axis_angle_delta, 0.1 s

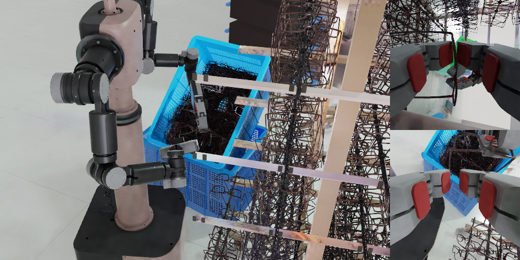R 253 -8 706, -4 84 -55, 97 18 19, 23. L 337 73 741, 25 -94 -24, -4 -26 96, 8. Camera 448 -1503 1821, -8 82 -56, 100 10 0

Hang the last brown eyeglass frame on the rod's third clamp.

right position: -0.1 0.1 0.1; rotation: 0.09 0.22 0.97 0.2; gripper: 2.8
left position: 0.0 -0.2 0.1; rotation: -0.58 -0.81 0.04 0.6; gripper: 0.8
